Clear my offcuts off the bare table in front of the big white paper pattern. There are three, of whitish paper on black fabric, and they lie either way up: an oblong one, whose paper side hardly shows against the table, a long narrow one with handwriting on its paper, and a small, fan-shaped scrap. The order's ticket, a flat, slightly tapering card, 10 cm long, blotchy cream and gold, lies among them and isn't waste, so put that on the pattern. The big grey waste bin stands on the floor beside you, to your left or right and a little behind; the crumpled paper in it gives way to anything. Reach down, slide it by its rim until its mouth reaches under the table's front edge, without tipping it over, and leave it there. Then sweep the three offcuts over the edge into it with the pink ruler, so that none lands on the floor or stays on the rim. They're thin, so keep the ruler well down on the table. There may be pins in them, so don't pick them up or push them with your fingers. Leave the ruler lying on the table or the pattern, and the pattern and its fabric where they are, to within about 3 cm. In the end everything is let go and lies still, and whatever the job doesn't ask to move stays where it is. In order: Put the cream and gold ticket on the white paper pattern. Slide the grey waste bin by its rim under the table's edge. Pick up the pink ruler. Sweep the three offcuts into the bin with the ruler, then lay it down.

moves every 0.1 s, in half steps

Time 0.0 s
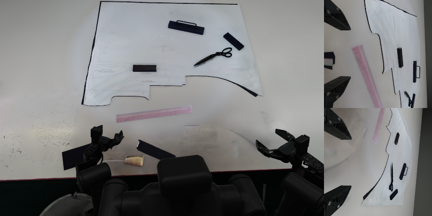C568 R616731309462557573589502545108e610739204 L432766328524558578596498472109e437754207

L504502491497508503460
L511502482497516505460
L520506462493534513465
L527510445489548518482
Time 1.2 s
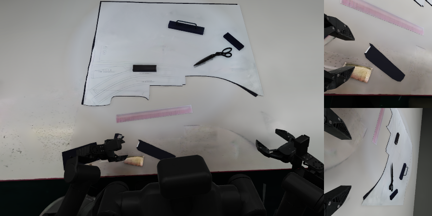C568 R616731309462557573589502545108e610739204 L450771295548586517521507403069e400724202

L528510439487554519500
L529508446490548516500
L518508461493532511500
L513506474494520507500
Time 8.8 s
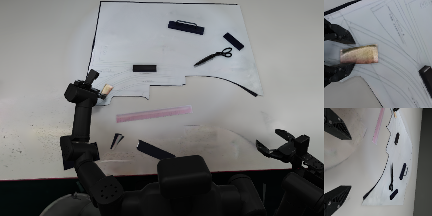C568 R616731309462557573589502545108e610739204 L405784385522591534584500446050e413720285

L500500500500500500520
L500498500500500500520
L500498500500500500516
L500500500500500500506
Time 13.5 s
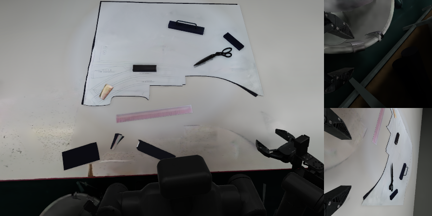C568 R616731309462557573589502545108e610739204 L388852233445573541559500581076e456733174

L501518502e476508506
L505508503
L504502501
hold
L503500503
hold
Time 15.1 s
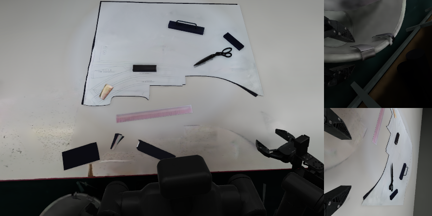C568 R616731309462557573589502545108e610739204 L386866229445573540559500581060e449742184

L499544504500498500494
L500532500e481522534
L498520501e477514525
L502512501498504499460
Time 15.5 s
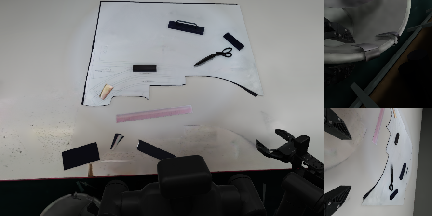C568 R616731309462557573589502545108e610739204 L386873229445573540559500581050e446748191

L502506499500502500460
L498500499500500500460
L494500492498498501471
L494500492498498501471
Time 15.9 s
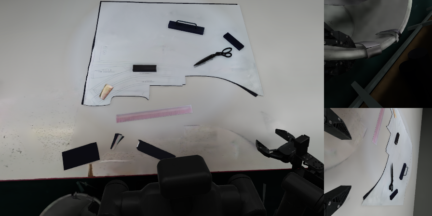C568 R616731309462557573589502545108e610739204 L387873230445573541559499580030e446748192

L494500492498498499471
L494498492
L494494492
L493490494
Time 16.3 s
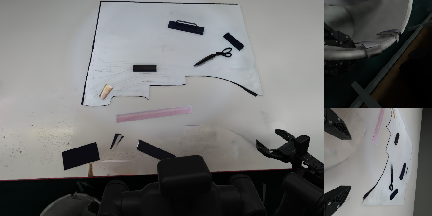C568 R616731309462557573589502545108e610739204 L387873230445574540559500581029e446747191

L493488496
L493486504e475488491
L492484514e471488492
L494486531
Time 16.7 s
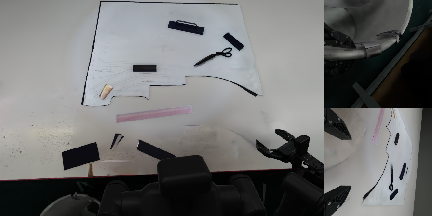C568 R616731309462557573589502545108e610739204 L387872229446575538558501582028e443745189

L494486546
L493484566505502503490
L493482581507504504490
L493482595509504504490
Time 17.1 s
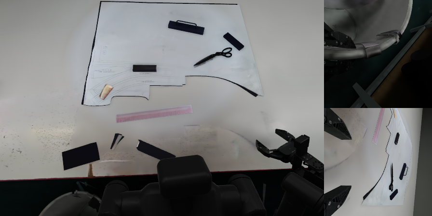C568 R616731309462557573589502545108e610739204 L387873233445576535557503582028e442745190

L492480601510504503490e472508521
L493480606510506503490e469506523
L495480604510506503490
L498480601510504503490
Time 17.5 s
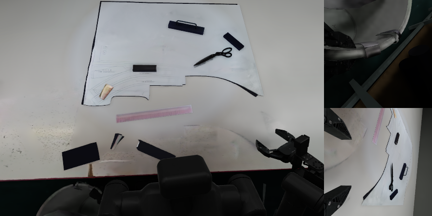C568 R616731309462557573589502545108e610739204 L387872247445576536557503582028e437747194

L496480600510504503490
L495480598508504502490
L494478600507504504490
L496476602509504504490
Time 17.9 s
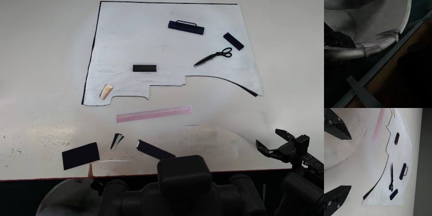C568 R616731309462557573589502545108e610739204 L388872259445576535557503582028e436749198

L495476604512504503490
L493474604510504503490
L493474604510504503490
L493476595510504503490
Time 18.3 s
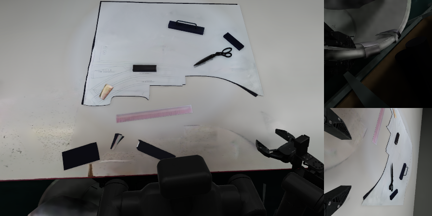C568 R616731309462557573589502545108e610739204 L388871271446576536557503582028e435752203

L493476589510504503490
L492476570509504504490
L491478556509502504490
L489480541507502504490
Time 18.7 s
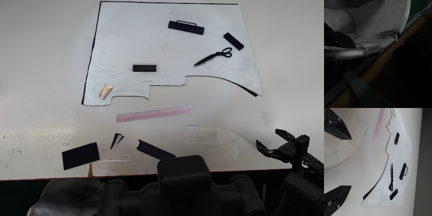C568 R616731309462557573589502545108e610739204 L389871278446575537558502581028e435753207

L489480534507502504490
L489480532507502504490
L489480532507502504490
L489480532507502504490
L489480532507502504490
L490480530505502503490
L491484525505502503490
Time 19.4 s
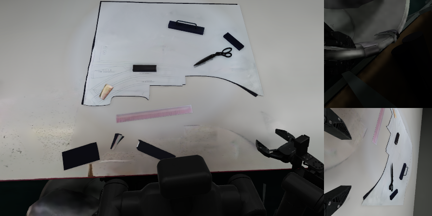C568 R616731309462557573589502545108e610739204 L388870281445574538559501581028e434753207

L494490515
L496492507
L497496503
L497496503
L497496503
L497496503
hold
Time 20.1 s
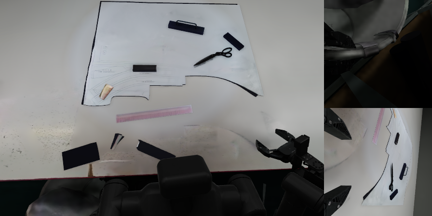C568 R616731309462557573589502545108e610739204 L388869282445574540559501581028e434753208

L499498502500500500535
L500500500500500500535
L500500500500500500530
L500500500500500500513
